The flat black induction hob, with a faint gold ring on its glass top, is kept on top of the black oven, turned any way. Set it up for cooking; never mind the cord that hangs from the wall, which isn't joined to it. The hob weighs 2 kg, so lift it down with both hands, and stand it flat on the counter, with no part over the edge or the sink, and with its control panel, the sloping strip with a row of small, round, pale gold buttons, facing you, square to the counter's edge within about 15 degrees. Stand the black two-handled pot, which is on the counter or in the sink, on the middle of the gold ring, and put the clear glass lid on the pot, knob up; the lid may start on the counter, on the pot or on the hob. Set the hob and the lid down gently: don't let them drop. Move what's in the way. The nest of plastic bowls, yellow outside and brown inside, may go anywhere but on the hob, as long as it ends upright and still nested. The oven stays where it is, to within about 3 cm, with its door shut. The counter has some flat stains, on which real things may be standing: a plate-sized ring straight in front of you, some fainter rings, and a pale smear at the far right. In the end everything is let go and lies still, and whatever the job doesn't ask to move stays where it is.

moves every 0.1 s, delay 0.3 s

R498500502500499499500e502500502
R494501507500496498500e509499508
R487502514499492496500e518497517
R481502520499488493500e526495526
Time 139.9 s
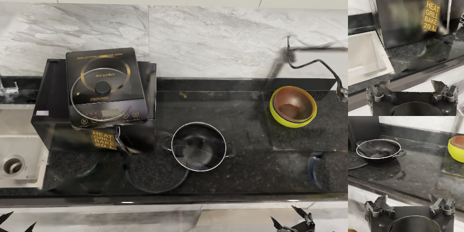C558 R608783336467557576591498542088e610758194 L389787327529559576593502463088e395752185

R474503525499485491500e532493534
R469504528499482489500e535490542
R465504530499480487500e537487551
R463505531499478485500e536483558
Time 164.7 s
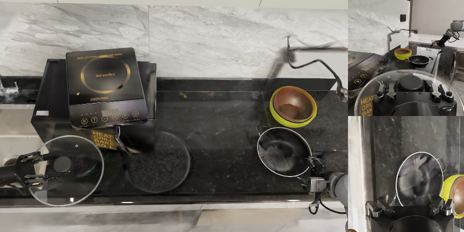C558 R631775369495585552498448585086e631702239 L434724349587533538540498409053e363736239

L497504501500499501490e500501498
L489512504499495502490e501503492
L477524509499490504490e503508483
L465536513499484505490e505513475
L457545513499481505490e508520469
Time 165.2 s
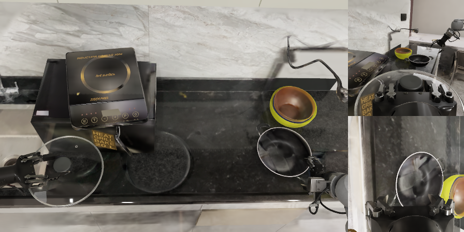C558 R631775369495585552498448585086e631702239 L431728350584535541544498410053e364738235

L452553510499480505490e511527466
L453559508499479504490e515534467
L458564507499480502490e518542469
L469567506499482501490e522548475
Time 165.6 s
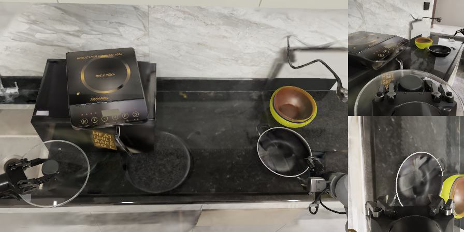C558 R631775369495585552498448585086e631702239 L415744354570541558564500423053e367746226

L482566507500484499490e525553481
L498561509501487498490e528555488
L513554513502489497490e529556496
L526543517503492496490e530553503
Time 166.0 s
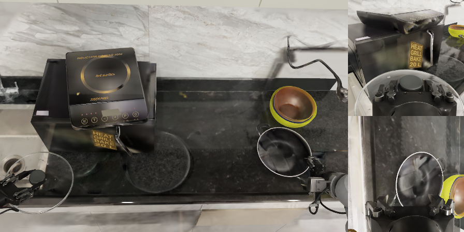C558 R631775369495585552498448585086e631702239 L400774357549543576584500445052e377766215

L536532520504495496490e529549509
L539521521505497497490e526542513
L538511519505499497490e522534513
L532504515504500498490e517524512
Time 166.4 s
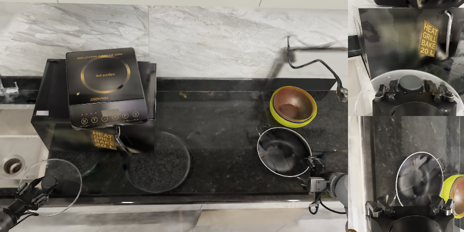C558 R631775369495585552498448585086e631702239 L407791362542539582589498455052e387783214

L520500510503500499490e510514508
L509498505e504506503
L501498503
L499498502
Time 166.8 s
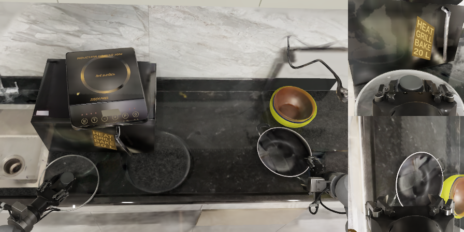C558 R631775369495585552498448585086e631702239 L419795368543534584589496455052e394794218

L499499502
L500499502
L500498502
L500498501
hold
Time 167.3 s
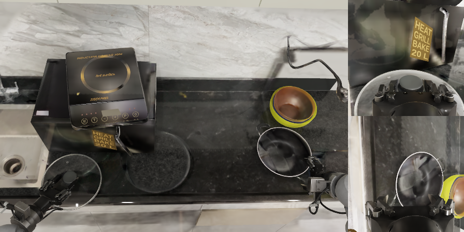C558 R631775369495585552498448585086e631702239 L419795368543534584590497456052e394795219

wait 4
L501506501
L501512502
L501517502e492490495
L500517502e489486494
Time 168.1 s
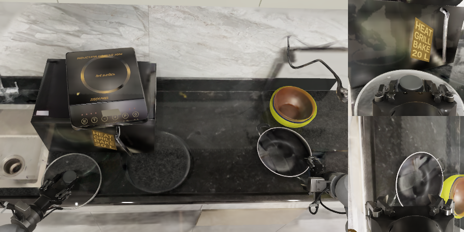C558 R631775369495585552498448585086e631702239 L420795369543533584590498455052e394794218

L500518501
L500517500
L499517500
L499514500e493490496
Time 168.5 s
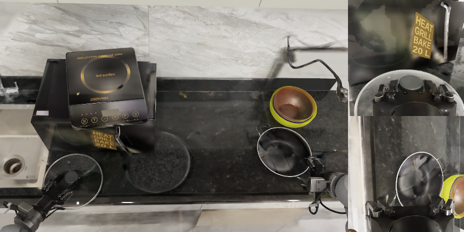C558 R631775369495585552498448585086e631702239 L420801370543533584590498456052e392792217

L499513499e492488496
L500513499
L500510499499500500524
L499504500500500500524
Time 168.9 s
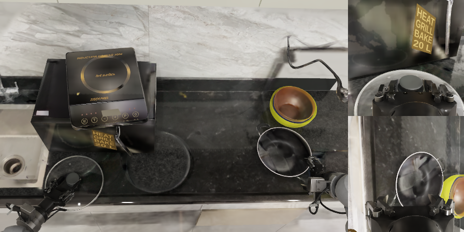C558 R631775369495585552498448585086e631702239 L420804370542533584590498456052e391791217

L499503499499499500519
L499505499499499500505
L499505498
L499506498
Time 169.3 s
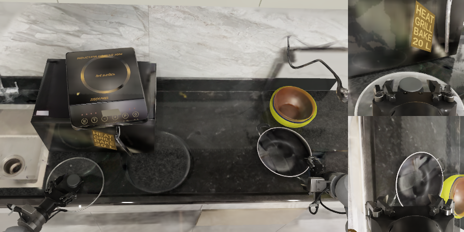C558 R631775369495585552498448585086e631702239 L420806370542532585590498456075e390790216

L499505499
L498498496499500500506
L497492493499500500506
L497487492e494488492
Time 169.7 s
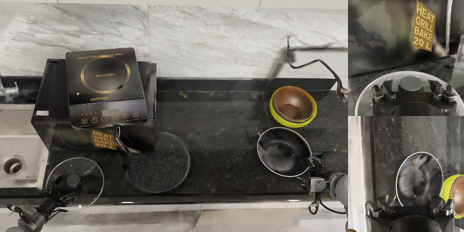C558 R631775369495585552498448585086e631702239 L420806370542533585590498456076e390789215

L499487491e493486492
L497487492500501500507
L496487492500500500507
L498486492501501501505
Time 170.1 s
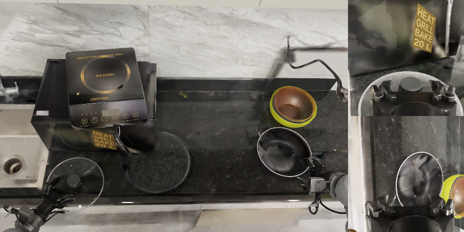C558 R631775369495585552498448585086e631702239 L418802367542533584590497456081e390787213

L499486491e495487492
L499490493e493485493
L500496497
hold
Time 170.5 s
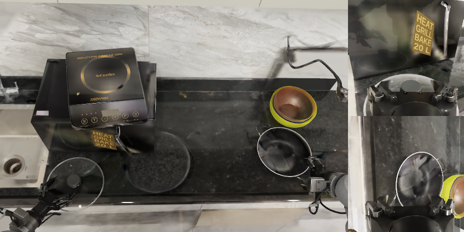C558 R631775369495585552498448585086e631702239 L417797364542533584590497456087e389784211

L500498500
hold
L500498500
hold
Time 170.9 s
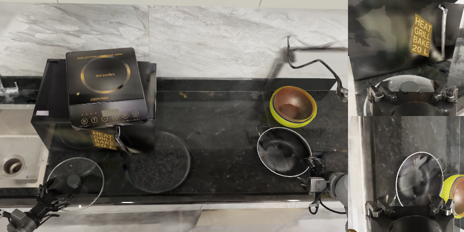C558 R631775369495585552498448585086e631702239 L417797363542533584590498456087e388782210

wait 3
L500497502501500501500e500501502
L498490507505501504500e500504505
L497479514511502508500e500509510
L499471519515503511500e501513514
L502464521518504515500e502516518
L504457521521505518500e502518522
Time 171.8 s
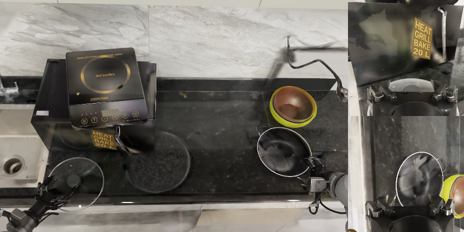C558 R631775369495585552498448585086e631702239 L415792367541529587589508456087e388783212

L507453520524506521500e502519526
L511452519524507524500e503519529
L514454516524507526500e502519533
L516455513523507527500e503517534
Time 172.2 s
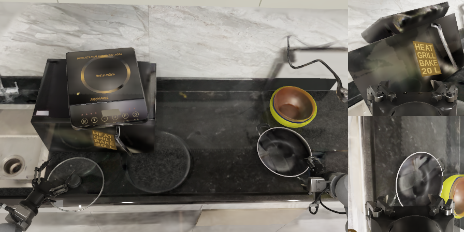C558 R631775369495585552498448585086e631702239 L416772376541510591576551460087e388790222

L517463511521507527500e503515535
L516467510520506527500e502512535
L514475510517504527500e503510533
L513481509514503525500e503508531
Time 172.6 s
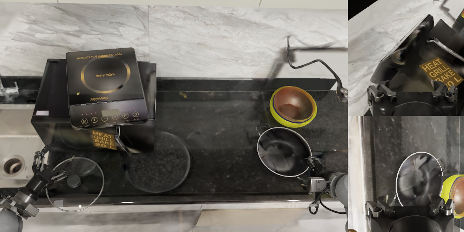C558 R631775369495585552498448585086e631702239 L421755381547499588548584476087e389795233

L510486508511502522500e502506528
L507492507509502518500e502504523
L504495506506501514500e502503517
L501500505502500508500e501502511
